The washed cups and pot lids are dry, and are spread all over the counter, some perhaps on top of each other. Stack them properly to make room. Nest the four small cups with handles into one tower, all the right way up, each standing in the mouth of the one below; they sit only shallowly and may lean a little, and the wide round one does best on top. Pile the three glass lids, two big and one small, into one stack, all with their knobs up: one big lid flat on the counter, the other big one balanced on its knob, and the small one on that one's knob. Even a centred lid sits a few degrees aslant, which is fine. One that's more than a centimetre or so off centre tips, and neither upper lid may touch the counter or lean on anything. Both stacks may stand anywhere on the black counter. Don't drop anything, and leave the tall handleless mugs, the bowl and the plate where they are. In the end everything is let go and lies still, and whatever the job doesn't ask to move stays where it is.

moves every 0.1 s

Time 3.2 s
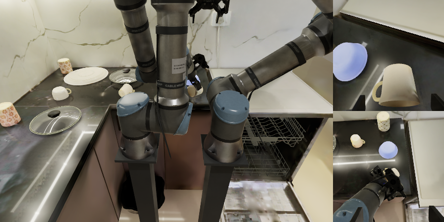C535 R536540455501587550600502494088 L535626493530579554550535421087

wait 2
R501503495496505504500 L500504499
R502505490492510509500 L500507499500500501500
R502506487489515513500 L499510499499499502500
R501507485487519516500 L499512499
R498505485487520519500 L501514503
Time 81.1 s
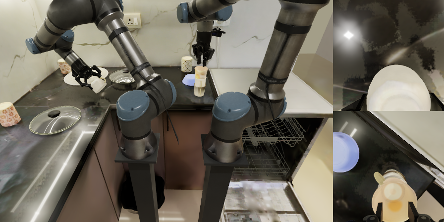C535 R544600500500600500560500420038 L400628501569566470558474577081

L610460488496514462490
L611449487496513459490
L618436485494512454490
L593446488495509463490
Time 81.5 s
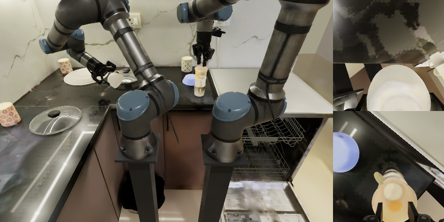C535 R544600500500600500560500420038 L427617498583539460555457572081

L593438489494508461490
L590431490492506461490
L592421492491504458490
L590414495489502457490
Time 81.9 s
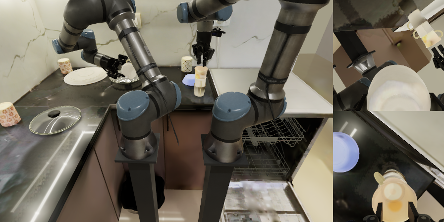C535 R544600500500600500560500420038 L449601495588508454543445571081

L584411499487500458490
L576412504486498461490
L567416509485497465490
L558423512485495469490
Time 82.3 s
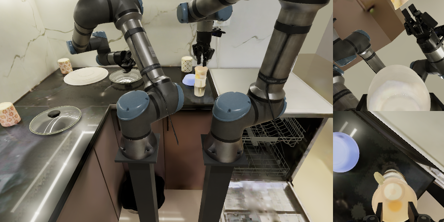C535 R544600500500600500560500420038 L468580496585474455523442578081

L549432515485495474490
L541441516486495478490
L533452516488495482490
L526462514490496486490
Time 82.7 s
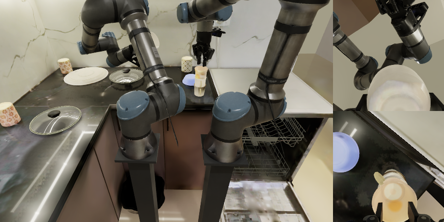C535 R544600500500600500560500420038 L479565499580453463509448585081

L518473511492497490490
L512483507495498494490
L507491505497499497490
L504495503
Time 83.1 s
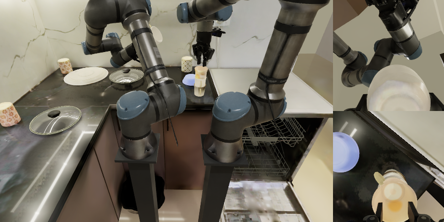C535 R544600500500600500560500420038 L482560501578447466504451587081

L502498502
hold
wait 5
R497499501501499502500
R489498505503496505500
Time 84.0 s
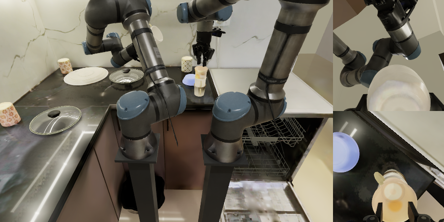C535 R544600500500600500560500420038 L483560502577446467504452588081

R477496510506491511500
R463492515511485516500
R449486520516479522500
R437477524521473527500
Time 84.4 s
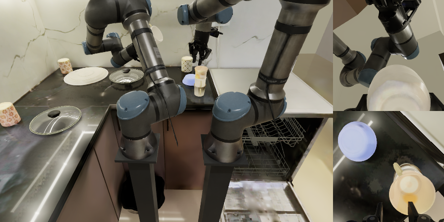C535 R536599503487599507568514428038 L483560502577446467504452588081

R428467524527467530500
R424455521532462532500
R423444516537459532500
R426435507541457531500
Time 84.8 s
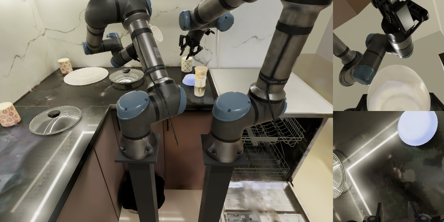C535 R518590509458588521577547458038 L483560502577446467504452588081

R431429498543458528500
R440427489544459525500
R449430482543463522500
R459436477540467519500
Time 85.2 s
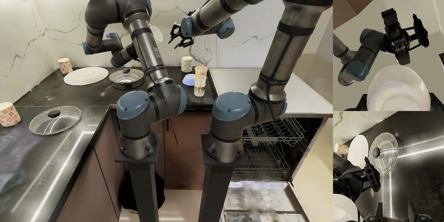C535 R502573507431566530570571505038 L483560502577446467504452588081

R469446476534473515500
R479460480526481511500
R488474485517488507500
R494485491510493504500
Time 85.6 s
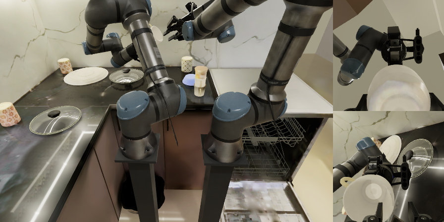C535 R496562503419551530559573534038 L483560501577446467504452588081

R497492495505496502500
R499496497503498501500
R500498499
hold
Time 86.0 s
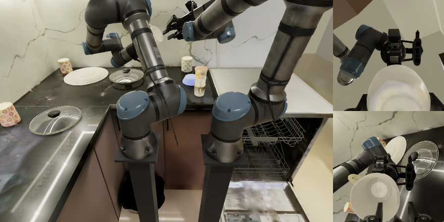C535 R496561502418549530557573538038 L483560501577446467504452588081

hold
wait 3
R492507505
R475519513
R467526517499499500500
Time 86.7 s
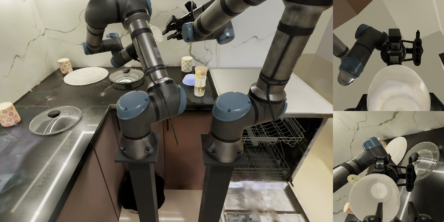C535 R494562503418549530557573538038 L483560501577446467504452588081

R470524515
R478517511
R487509507
R493505504
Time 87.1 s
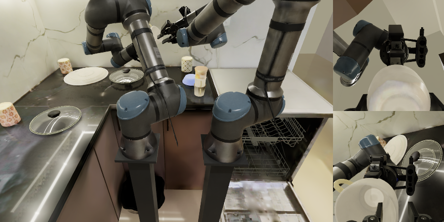C535 R488567505418549529557573538038 L483560501577446467504452588081

R496502502
R498501501
hold
hold
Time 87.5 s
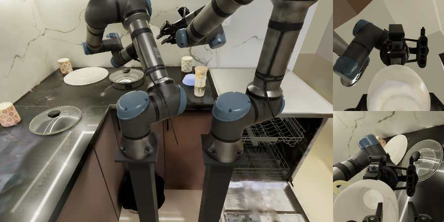C535 R487568506418549529557573538038 L483560501577446467504452588081

hold
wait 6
R500500500500500501462
R500500500500500501462
R500500500500500500462
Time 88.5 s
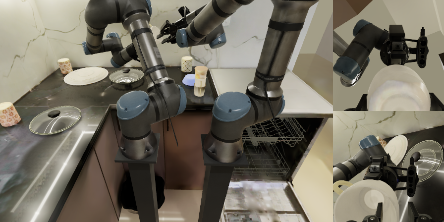C535 R488567506417549529556573538034 L483560501577446467504452588081

hold
R500501500500500500470
R500501500500500500485
R500501500500500500489
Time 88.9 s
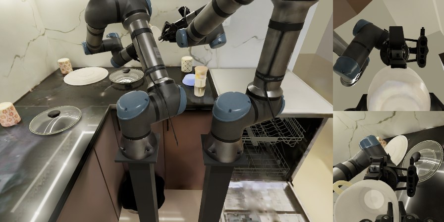C535 R488567506417548529556573538011 L482560501577446467504452588081

R500501500500500500489
R500501500500500500489
hold
L500500500500500500514
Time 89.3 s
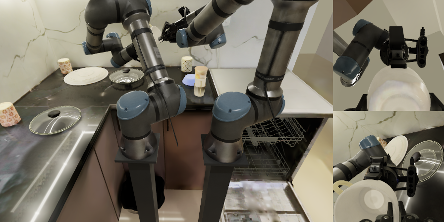C535 R488567506417548529556573538011 L482560502577446467504452588081

L500499500500500500507
L500499500500500500507
L500499500500500500507
L500499500500500500507
